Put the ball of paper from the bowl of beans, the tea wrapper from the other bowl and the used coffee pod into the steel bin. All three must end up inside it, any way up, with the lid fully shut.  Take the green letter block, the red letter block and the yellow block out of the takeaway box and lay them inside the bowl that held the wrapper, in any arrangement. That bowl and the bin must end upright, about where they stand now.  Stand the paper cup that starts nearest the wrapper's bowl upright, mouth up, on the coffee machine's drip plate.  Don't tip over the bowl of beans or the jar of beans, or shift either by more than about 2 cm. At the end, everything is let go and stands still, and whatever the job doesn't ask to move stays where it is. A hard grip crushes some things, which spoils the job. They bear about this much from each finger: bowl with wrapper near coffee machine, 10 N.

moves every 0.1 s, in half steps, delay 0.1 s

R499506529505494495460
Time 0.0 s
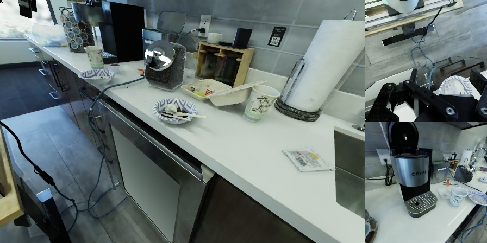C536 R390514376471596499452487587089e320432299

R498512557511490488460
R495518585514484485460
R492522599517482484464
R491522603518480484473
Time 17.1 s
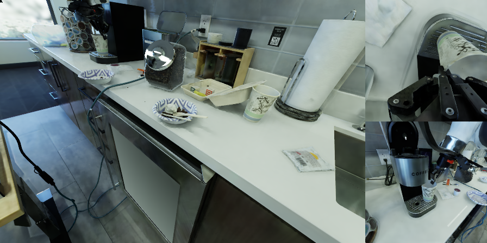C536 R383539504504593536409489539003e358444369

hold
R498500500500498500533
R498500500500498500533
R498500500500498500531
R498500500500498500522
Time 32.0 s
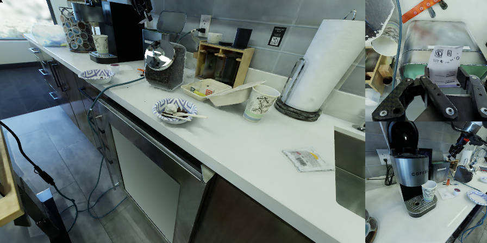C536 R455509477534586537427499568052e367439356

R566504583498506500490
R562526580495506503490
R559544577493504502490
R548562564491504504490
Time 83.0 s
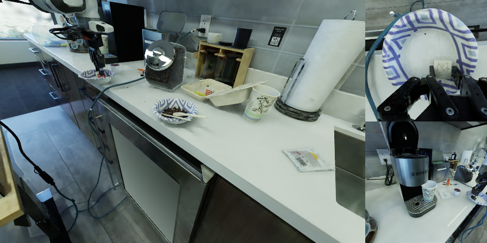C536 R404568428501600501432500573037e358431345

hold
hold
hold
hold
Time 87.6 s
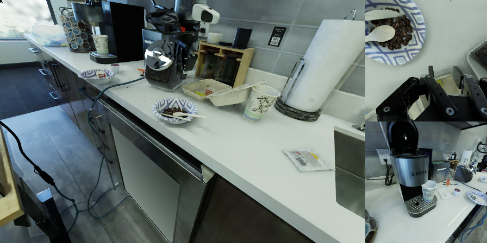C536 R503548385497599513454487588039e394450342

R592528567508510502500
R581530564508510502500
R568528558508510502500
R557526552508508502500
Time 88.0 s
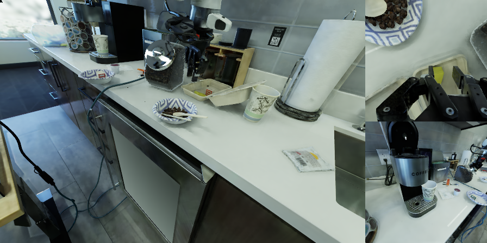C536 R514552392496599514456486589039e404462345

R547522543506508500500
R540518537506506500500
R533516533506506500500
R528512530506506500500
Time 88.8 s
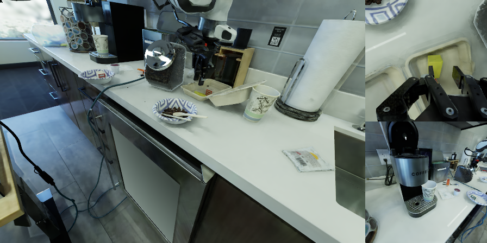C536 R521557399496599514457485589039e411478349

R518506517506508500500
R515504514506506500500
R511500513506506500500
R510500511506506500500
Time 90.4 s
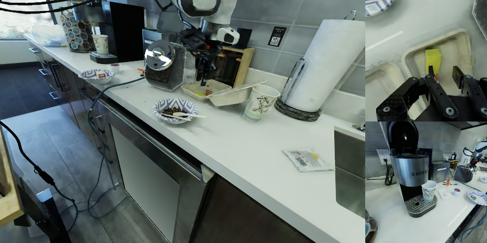C536 R524558402496598518460482590039e413484349

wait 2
R500524498494494492508
R502542499488490489508
R503556497485488484507
R502548490485488486500
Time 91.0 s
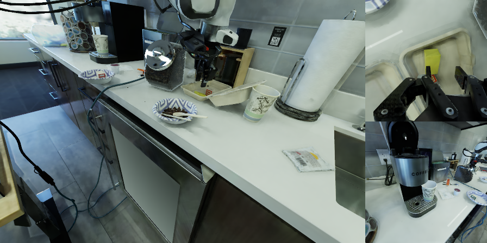C536 R524560403498598517459483590047e413484350

R502542484488490489500
R503534480490492491500
R506528477492492492500
R506526477492492492500
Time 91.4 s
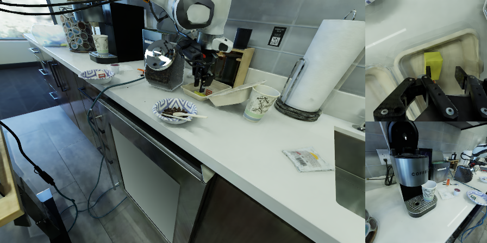C536 R523567404500599514457487589047e412484351

R505526481494492492500
R504526483493492494500
R502530482493494494500
R502534482493494494500
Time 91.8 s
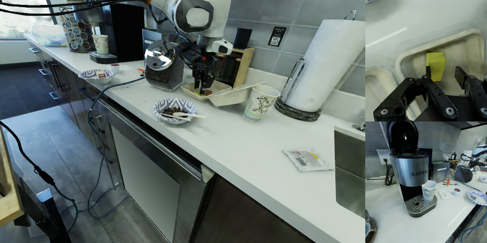C536 R524568404501599514456487589047e412484351

R501534482493494494500
R499534481491494496500
R497534481490492498500
R497532481490492498500
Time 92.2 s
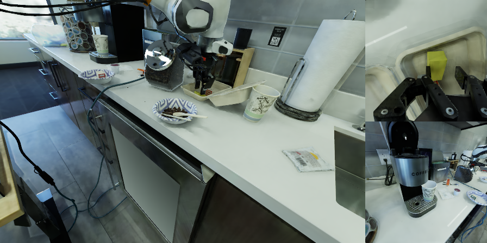C536 R525569404502599515456488589047e412484351

R497532481492492498500
R497532481492494498500
R497532481492494498500
R497532481492494498500
R497532481492494498500
R497532481492494498500
R497502481492494498500
R497472481492494498500
R497472481492494498500
R496474483492494498500
R496480483492494498500
R497488481492494498500
R497492481492494498500
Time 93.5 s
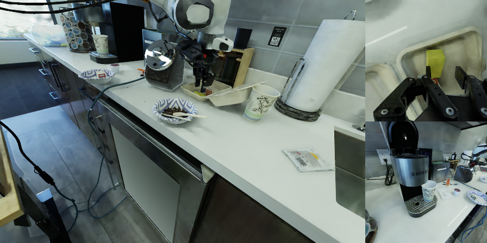C536 R525566404502599515456488589047e412483351

R497494481492494498500
R496494484492494498500
R495494488494496499500
R493498494
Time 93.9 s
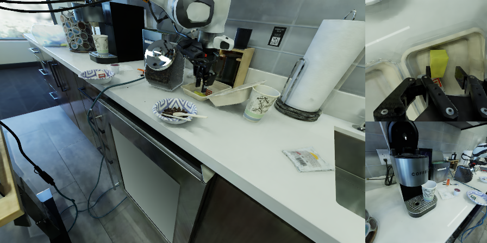C536 R525565402503599512454490588047e412483351

R493500496
R495502497
hold
hold
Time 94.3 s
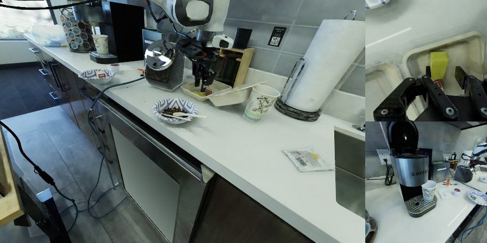C536 R524565401502599511454492588047e411481352

hold
R505500503
R505500503
R505500503
R505500503
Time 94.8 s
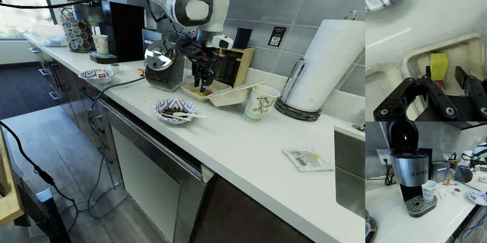C536 R524565401502599510454492588047e411481351

R503502503
R501502502
hold
hold
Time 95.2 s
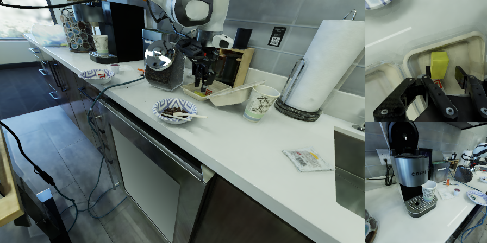C536 R524565401503599511454492588047e411481351

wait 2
R501512502
R501522502
R501530502
R503526503
R503526505
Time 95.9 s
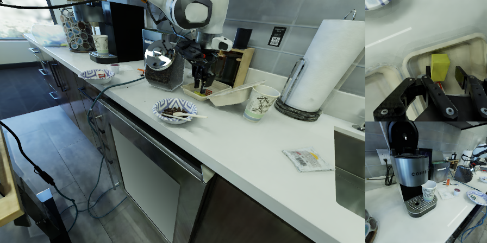C536 R524567401503599510454492588047e411481352

R505526505
R505526505
R507528506
R507528506
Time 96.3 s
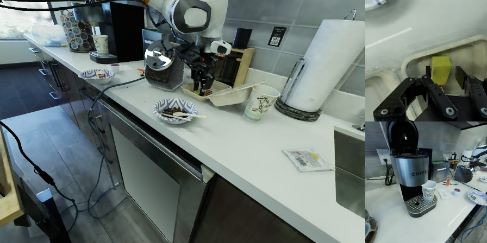C536 R523570401503599510454492588047e411482352

R507522506
R507516506
R507510506
R507508506
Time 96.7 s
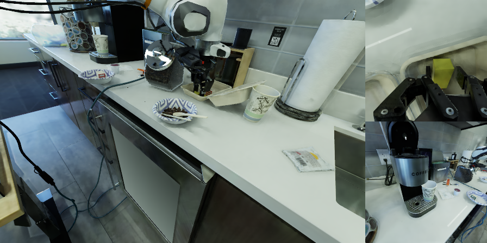C536 R523572401502599510454492588047e412483352

R507506506
R507504506
R507502504
R507500504
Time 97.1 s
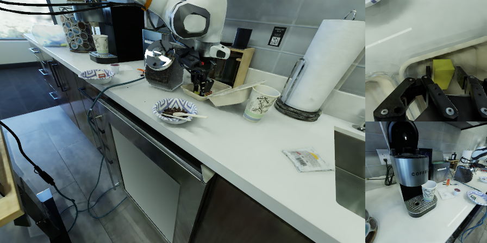C536 R524573401503599510454492588047e412483352

R506498501
hold
hold
hold
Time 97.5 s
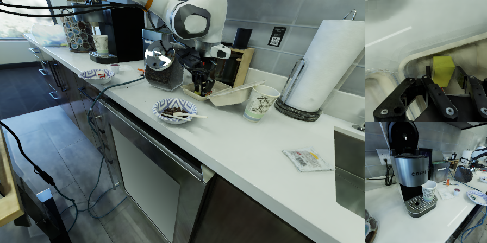C536 R525573402504599511454492588047e412484352

R496500499
R494500499
R494500500
R494500500
R494498500
R496498499
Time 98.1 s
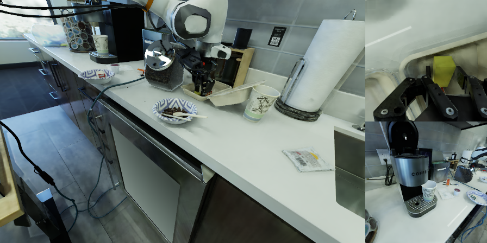C536 R525573402503599511454492588047e412485352

hold
hold
hold
hold
R498498500500500500460
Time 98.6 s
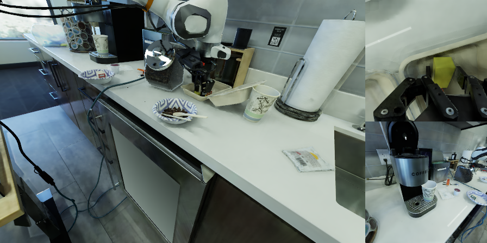C536 R525573402503599511454492588047e412485352

R498498500500500500460
R498498500500500500460
R498500500500500500465
R498500500500500500469
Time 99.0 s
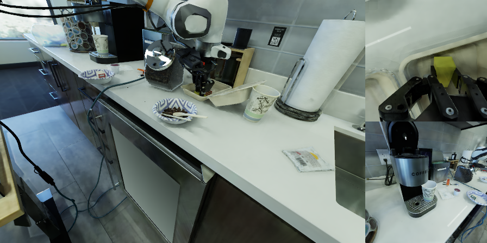C536 R525573402503599511454492588031e412485352

R498500500500500500469
R498500500500500500469
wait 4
R491452487
R486404476
R471382462500490500490
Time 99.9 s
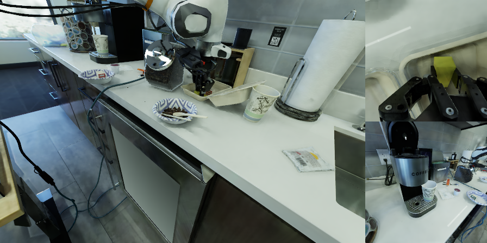C536 R525571402503599511453491588031e412483352

R455376449498482501490
R435404438498472501490
R420434434498466501490
R427466446498472501490
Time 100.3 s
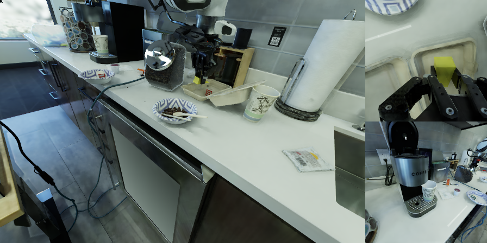C536 R521554396503599512445491583031e407470348

R423482447498468500490
R422488449499462496490
R414488449500456494490
R408486448498454493490
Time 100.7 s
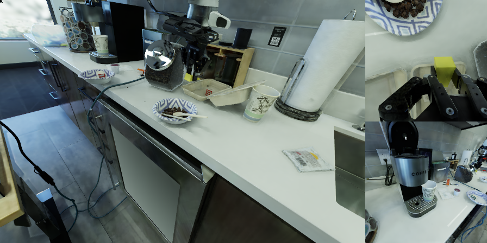C536 R511550389499599512432490572031e400457344

R401482452498452491490
R397482458498452491490
R395484465497452489490
R396486470497452489490
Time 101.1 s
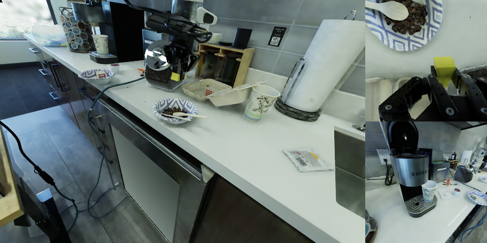C536 R497549384496599513416490554031e391446339

R396490478497452489490
R399490483497454489490
R403492486497456489490
R405492491497458489490
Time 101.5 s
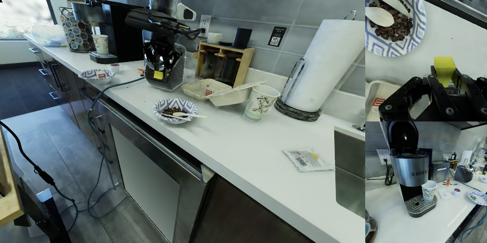C536 R481548382494599513406490533031e380438336

R408492495497458487490
R411492500497458487490
R414492505497458487490
R415492509497458487490
